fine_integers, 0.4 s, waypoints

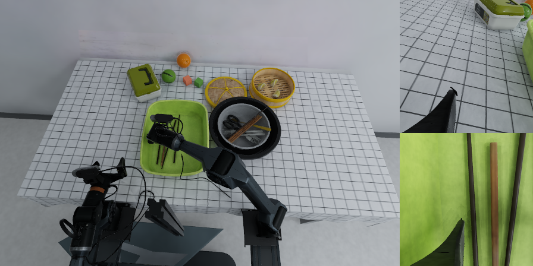R 315 110 44, 32 -2 -95, -5 -100 1, 91. L 172 308 117, 93 5 -37, 13 -97 19, 100. Camera -107 -42 908, 47 1 -88, 4 -100 1
31527,11032,4368,30830,-818,5139,9074,17207,30831,11747,25109,3208,17159,9980

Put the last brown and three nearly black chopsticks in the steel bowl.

32192,10959,1630,30927,-885,5252,9155,17210,30826,11750,25104,3211,17156,9980
